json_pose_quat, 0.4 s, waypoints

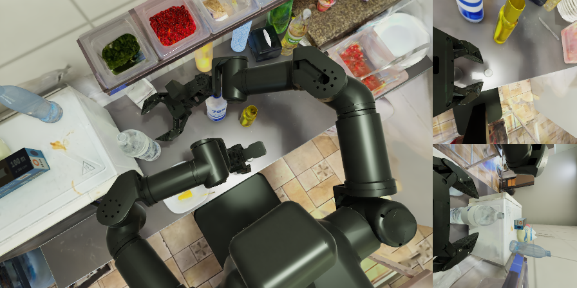R 502 145 274, 0 95 -31, 100 0 0, 95. L 258 -126 70, -7 -42 -91, -98 17 0, 58. Camera 238 29 1006, 14 -8 -99, -51 -86 0
{"right": {"position": [0.502, 0.145, 0.274], "rotation": [0.414, -0.573, -0.573, -0.415], "gripper": 0.095}, "left": {"position": [0.258, -0.126, 0.070], "rotation": [0.167, 0.627, -0.748, 0.140], "gripper": 0.058}}

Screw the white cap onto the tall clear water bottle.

{"right": {"position": [0.502, 0.203, 0.259], "rotation": [0.416, -0.572, -0.572, -0.416]}, "left": {"position": [0.255, -0.149, 0.020], "rotation": [0.167, 0.628, -0.747, 0.140]}}
